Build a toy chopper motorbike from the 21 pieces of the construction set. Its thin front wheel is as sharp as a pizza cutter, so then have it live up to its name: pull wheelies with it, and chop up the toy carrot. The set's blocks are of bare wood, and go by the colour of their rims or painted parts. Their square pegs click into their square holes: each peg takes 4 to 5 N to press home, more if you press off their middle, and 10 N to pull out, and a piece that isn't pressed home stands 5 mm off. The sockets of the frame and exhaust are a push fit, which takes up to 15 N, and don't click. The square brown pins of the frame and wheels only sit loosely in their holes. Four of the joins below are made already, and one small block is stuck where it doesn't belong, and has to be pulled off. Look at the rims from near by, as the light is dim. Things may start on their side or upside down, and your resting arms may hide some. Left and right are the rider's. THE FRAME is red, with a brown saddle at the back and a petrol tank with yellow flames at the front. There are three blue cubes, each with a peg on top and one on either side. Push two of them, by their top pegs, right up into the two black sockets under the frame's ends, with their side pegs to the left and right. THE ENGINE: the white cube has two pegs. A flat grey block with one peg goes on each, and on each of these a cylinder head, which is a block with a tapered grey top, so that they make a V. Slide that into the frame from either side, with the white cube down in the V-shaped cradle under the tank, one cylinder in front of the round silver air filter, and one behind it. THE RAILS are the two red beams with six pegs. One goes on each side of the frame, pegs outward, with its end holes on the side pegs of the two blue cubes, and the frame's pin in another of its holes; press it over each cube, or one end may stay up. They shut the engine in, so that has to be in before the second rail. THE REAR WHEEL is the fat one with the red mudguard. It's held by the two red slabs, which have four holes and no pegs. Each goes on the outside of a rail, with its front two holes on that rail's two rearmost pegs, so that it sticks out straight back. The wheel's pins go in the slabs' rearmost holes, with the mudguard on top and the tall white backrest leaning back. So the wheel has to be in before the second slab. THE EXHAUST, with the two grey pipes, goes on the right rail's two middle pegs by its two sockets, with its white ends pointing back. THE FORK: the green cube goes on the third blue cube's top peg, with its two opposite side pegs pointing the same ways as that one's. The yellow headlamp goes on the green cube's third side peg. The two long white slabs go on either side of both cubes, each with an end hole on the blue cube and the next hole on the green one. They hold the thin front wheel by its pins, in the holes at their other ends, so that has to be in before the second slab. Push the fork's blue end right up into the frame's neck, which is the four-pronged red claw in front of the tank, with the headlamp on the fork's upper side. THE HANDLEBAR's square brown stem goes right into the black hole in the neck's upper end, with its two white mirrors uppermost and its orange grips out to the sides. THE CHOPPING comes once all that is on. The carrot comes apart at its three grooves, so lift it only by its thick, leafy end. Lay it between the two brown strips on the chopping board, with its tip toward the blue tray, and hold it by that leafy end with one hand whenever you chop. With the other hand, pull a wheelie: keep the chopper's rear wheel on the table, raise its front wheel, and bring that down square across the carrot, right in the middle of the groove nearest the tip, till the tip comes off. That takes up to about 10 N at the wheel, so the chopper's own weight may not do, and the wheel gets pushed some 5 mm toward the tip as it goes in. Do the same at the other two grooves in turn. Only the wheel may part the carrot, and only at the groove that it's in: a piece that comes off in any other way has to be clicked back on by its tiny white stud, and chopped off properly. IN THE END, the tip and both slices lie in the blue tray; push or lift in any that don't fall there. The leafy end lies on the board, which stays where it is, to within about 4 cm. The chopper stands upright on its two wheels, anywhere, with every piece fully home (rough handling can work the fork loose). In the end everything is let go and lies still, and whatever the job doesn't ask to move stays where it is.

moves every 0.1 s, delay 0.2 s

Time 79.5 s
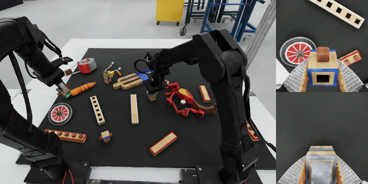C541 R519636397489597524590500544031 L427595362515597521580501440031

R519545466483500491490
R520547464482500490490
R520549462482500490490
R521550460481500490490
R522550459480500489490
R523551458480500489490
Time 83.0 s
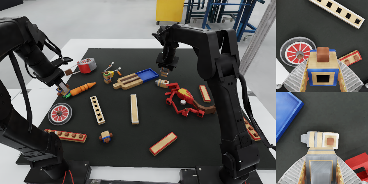C541 R537615422502595532594509466031 L427595362515597521580501440031

R511532494493504494490
R510528494494504494490
R508519495496503495490
R505507497498501497490
R503501499
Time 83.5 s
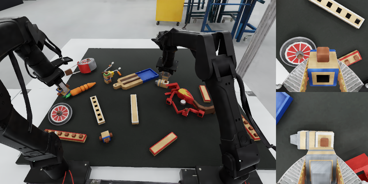C541 R539623420507596526593503463030 L427595362515597521580501440031

R502500498
R502501498
R502500498
R502500498
R502500498
R502501498
R502501498
R502501498
R502500498
R501501498
R501500498
R502501503499501500490
R502501507
R503501510499502500490
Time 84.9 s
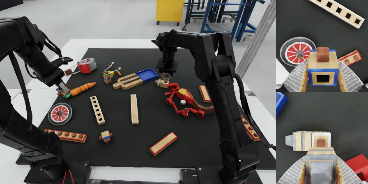C541 R540623420508596527593502463031 L427595362515597521580501440031

R502498510
R502496506
R501498503
R501501501498501499490
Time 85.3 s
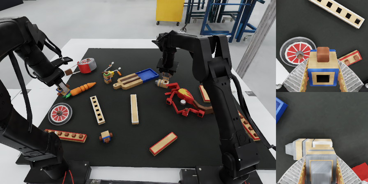C541 R541624425508596527592503461031 L427595362515597521580501440031

R501502501
hold
R501498499
R500495499
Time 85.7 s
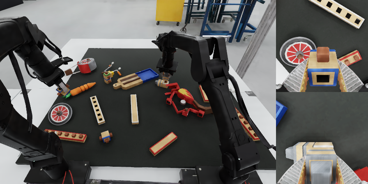C541 R541626425509596526592502461031 L427595362515597521580501440031

R500495500
R500495500
R500495500
R500496499
R500496499
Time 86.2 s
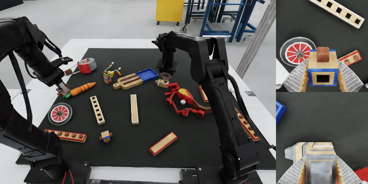C541 R541626425509596526592502461031 L427595362515597521580501440031

R500497499
R500497499
R500497499
R500497499
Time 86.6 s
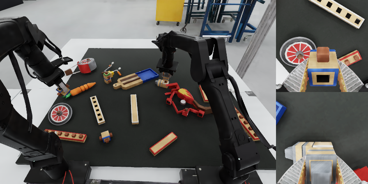C541 R541625425509596525592502461031 L427595362515597521580501440031

R500497500
R500497500
R500497500
R500498500
R500498499
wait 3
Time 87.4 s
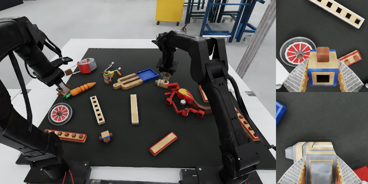C541 R541625425509596525592501461031 L427595362515597521580501440031

hold
hold
hold
hold
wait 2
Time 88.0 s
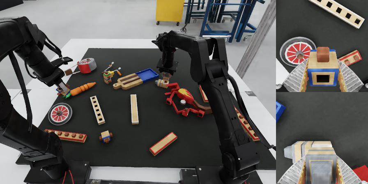C541 R541625425510596525592501460031 L427595362515597521580501440031

hold
R499500499500500499490
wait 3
R498500499
R498500499
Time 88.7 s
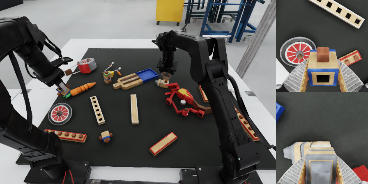C541 R541625425510596525592500460031 L427595362515597521580501440031

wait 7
R500503500
R500505499498500500490
R500507499
R500509499
R500511498497500500490
R500512498
R499513498497500499490
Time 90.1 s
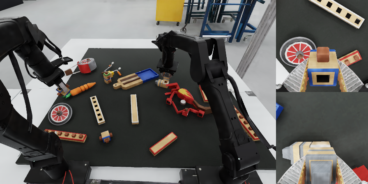C541 R542625425511596524592500460031 L427595362515597521580501440031

R499513498
R500512498
R500514498497500500490
R501517496496500499490
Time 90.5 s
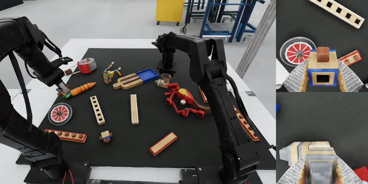C541 R542627424511597523592499460031 L427595362515597521580501440031

R500519495495500499490
R500521494494500499490
R501524492493500499490
R501526490493500499490
R502528489492500499490
R502531488491500499490
R502533486490500499490
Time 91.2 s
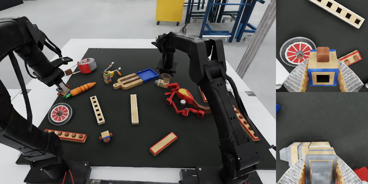C541 R542627425511597523591499460031 L427595362515597521580501440031

R501535485490500499490
R502537483489499499490
R502540482488499499490
R502541481487499498490
R502544479486499498490
R502546477485499498490
R503547477485499498490
R503550475484499498490
R504552473483499498490
R504554472482499498490
R504556470481499498490
R500500500500500500490
hold
R500502499
R500502499
R500500499
R500497499
R499495500501499501490
R497493500
R497493501
R497494501
R498494501
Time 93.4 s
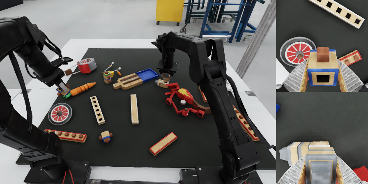C541 R542627425511597523591499460031 L427595362515597521580501440031

R498494501
R498493501
R498494501
R498494501
R498493501
R498493501
R498493501
R498494501
R498493501
R498494501
R498494501
R498494501
R498493501
R498494501
R498494501
R498494501
R498494501
R498494501
R498494501
R498494501
R498494501
R498494501
R498494501
R498495500
R498496500
R499496499
R499496499
R499496499
R498496499501499501490
R496496499
R497496499
R497496499
R497496499
R497496499
R497496499
R497496499
R497497500
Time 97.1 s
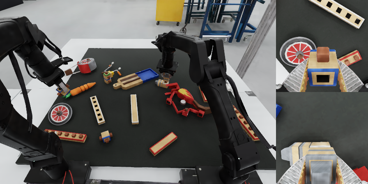C541 R542626425511597524591499460031 L427595362515597521580501440031

R498500500
R498502500
R498502500
R498501500
